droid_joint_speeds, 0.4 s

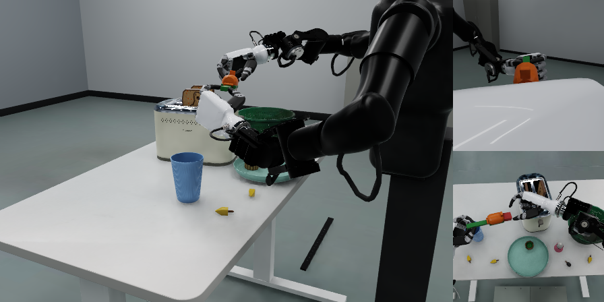R joints 69 -23 24 78 -56 10 -6, 443 71 234, -31 94 -13, 94 33 7, 43, tips -45 116 186, -46 178 203, -49 123 148, -68 130 137, -88 137 128. L joints -7 40 -49 -91 38 9 -44, 394 204 230, 16 -84 51, 93 30 20, 14, tips 36 116 189, 39 168 199, 43 125 148, 65 130 141, 85 134 133. Camera -102 1095 403, 46 -83 -31, -88 -48 0

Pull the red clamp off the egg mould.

[-0.04, 0.05, -0.04, 0.05, -0.11, -0.15, 0.00, 0.56, 0.000, 0.000, 0.000, 0.000, 0.000, 0.000, 0.000, 0.000, 0.000, 0.000, 0.000, 0.000, 0.000, 0.000, 0.000, 0.00, 0.00, 0.00, 0.00, 0.00, 0.00, 0.00, 1.00, 0.000, 0.000, 0.000, 0.000, 0.000, 0.000, 0.000, 0.000, 0.000, 0.000, 0.000, 0.000, 0.000, 0.000, 0.000]
